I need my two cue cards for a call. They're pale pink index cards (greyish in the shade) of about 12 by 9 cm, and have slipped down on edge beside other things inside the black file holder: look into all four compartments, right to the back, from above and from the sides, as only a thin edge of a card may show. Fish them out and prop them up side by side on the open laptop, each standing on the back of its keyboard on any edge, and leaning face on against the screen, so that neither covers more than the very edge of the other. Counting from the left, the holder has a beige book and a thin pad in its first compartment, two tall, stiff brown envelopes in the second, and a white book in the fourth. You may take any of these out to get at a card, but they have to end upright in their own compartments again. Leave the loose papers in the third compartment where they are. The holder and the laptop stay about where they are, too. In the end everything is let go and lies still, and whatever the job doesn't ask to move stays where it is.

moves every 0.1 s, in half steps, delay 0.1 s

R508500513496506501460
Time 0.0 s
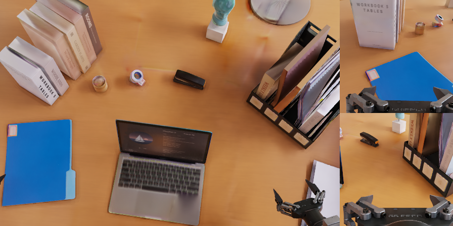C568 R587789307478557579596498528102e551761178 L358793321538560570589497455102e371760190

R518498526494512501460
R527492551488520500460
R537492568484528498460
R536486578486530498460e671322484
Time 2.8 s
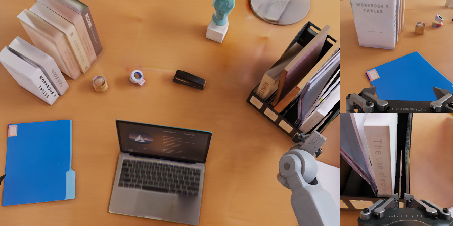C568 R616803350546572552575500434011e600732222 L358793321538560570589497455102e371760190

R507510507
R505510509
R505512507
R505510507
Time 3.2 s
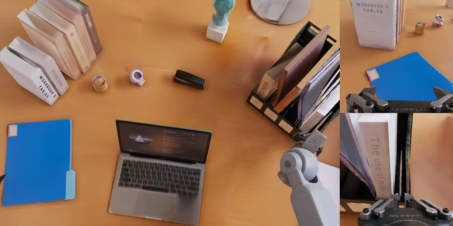C568 R618806351546572552575500434011e599735223 L358793321538560570589497455102e371760190

R507508507
R505508507
R505508505
R503508504
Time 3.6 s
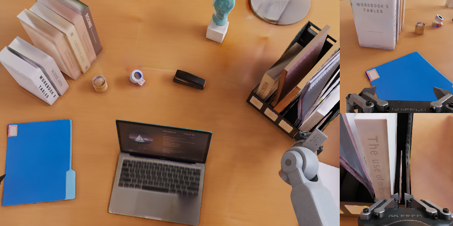C568 R619807353546572552575500434011e599736224 L358793321538560570589497455102e371760190

R502504502
hold
R500498502500498500489
R498500502500498500489
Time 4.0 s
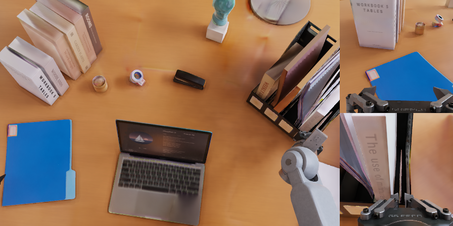C568 R619808353545572552575500434008e598737224 L358793321538560570589497455102e371760190

R502498500500500500495
hold
hold
hold
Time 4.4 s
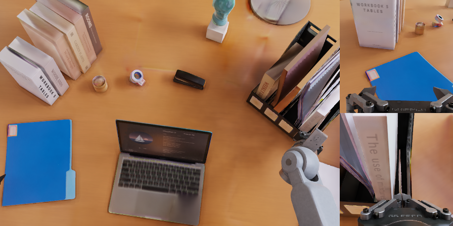C568 R619808353545572552575500434002e599736224 L358793321538560570589497455102e371760190

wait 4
R498466500
R498432500
R499408504
R496412503
R496414503
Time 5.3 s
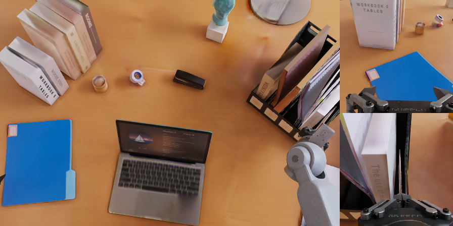C568 R620795352545573552575500434002e601730224 L358793321538560570589497455102e371760190

R496414503
R496448503e510460499
R498482502e506478501
R496502499
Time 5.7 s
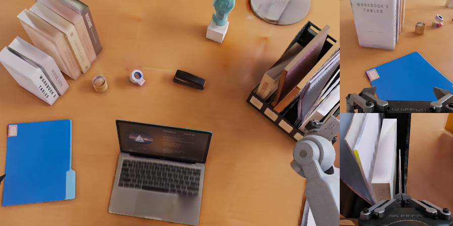C568 R620782353545572552575500434002e603722223 L358793321538560570589497455102e371760190

R496502501
hold
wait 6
R486500486
R472500469
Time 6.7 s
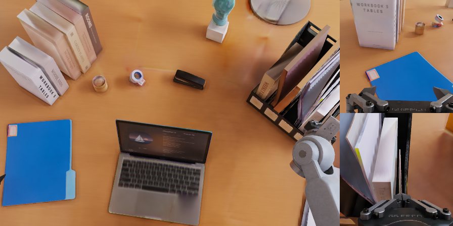C568 R619783352545572552575501434002e603721223 L358793321538560570589497455102e371760190

R455500449
R460500459
R442504445e479558446
R440498427500490500498e455604405
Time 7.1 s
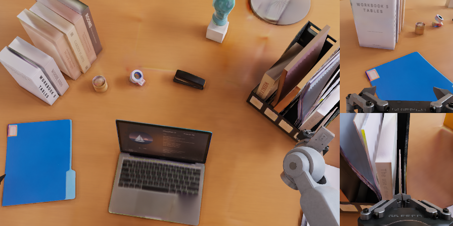C568 R612782344546572552575499434002e603715216 L358793321538560570589497455102e371760190

R435498420503482504498
R461490420502472502498
R476486422500464502498e428516366
R494484422500458502498e449430376
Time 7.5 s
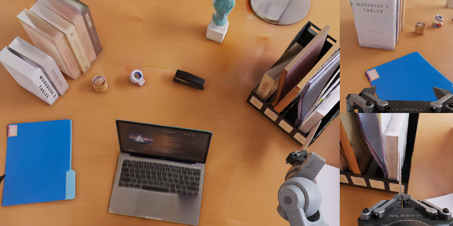C568 R601781329535572560586500449002e591730194 L358793321538560570589497455102e371760190

R498486426498452498498
R486500425496450497498
R471508429496452499498e463406436
R450516440496458501498e478404458
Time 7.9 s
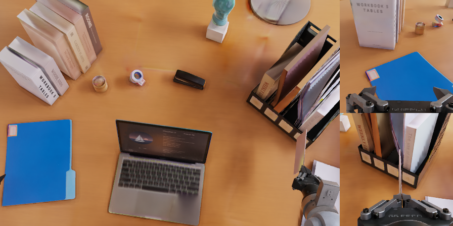C568 R595778316511571570599501484002e582717174 L358793321538560570589497455102e371760190

R436522446496458499498
R417528452496458501498
R406530458498460500498
R395532467498458500498
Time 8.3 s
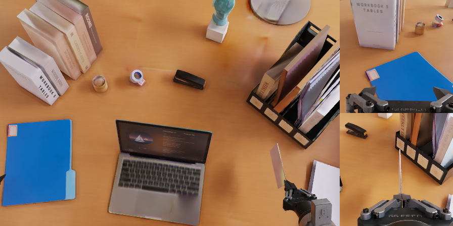C568 R580782306489571569599499516002e578704169 L358793321538560570589497455102e371760190

R392534474496460503498e504508503
R390530488498460502498e516526516
R389524500500460502498
R388524511500460502498
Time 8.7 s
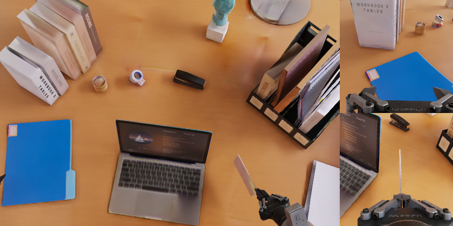C568 R558789302470572562590500544002e581704171 L358793321538560570589497455102e371760190

R389524515498460502498e557522567
R392524522498460500498e564524586
R393520530500460500498
R394522536500460500498
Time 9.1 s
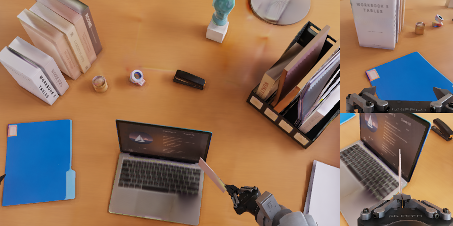C568 R536793306453572551574500568002e593706188 L358793321538560570589497455102e371760190

R398524540500462500498
R399526543498462500498
R401526545498460500498
R404526549500460498498
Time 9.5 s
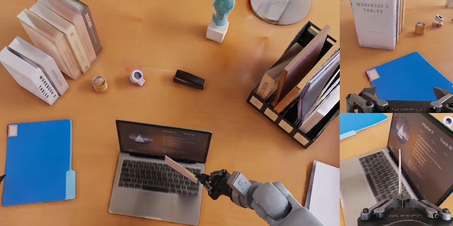C568 R513797314440571536552501585002e604703222 L358793321538560570589497455102e371760190

R404528551499462496498
R409526546500464498498
R415522547500468498498
R434520539500474498498
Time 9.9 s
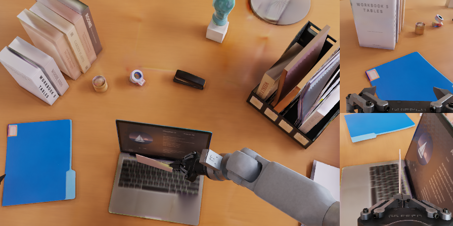C568 R493802323433572518527501596002e602698260 L358793321538560570589497455102e371760190

R446514533500480500498
R469512524500488500498
R480506517500492500498e475490542
R493504509e485488524
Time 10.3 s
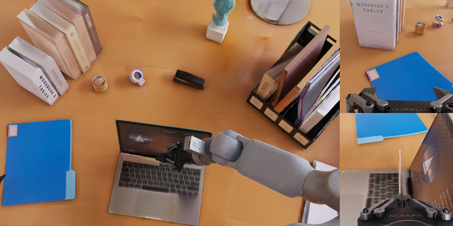C568 R483804328431572509515501599002e594698276 L358793321538560570589497455102e371760190

R501502506
R504502503
hold
hold
hold
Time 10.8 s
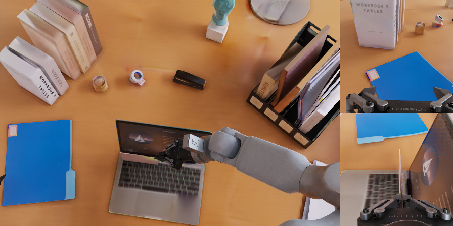C568 R483804329431572509513501599002e593697279 L358793321538560570589497455102e371760190

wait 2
R501502504
R501504508
R501506508
R501506508
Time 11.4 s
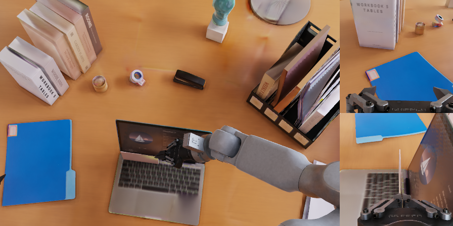C568 R483805330431572509514501599002e592697280 L358793321538560570589497455102e371760190

R501504510
R501504510
R499506506
R498510500e491494511
